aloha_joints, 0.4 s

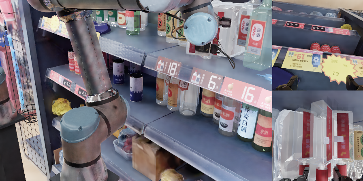R joints 11 -107 104 -19 -15 -159, 426 -462 773, 90 42 -9, -42 91 0, 46. L joints 73 -127 111 -102 -83 -15, 368 361 730, 50 -2 -87, 0 100 -3, 88. Camera -454 -932 947, 68 61 -40, 67 -75 0
[1.268, -2.225, 1.938, -1.785, -1.441, -0.268, 1.00, 0.191, -1.875, 1.822, -0.327, -0.269, -2.767, 0.52]

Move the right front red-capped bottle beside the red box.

[1.268, -2.225, 1.938, -1.785, -1.441, -0.268, 1.00, 0.197, -1.873, 1.825, -0.331, -0.263, -2.764, 0.00]
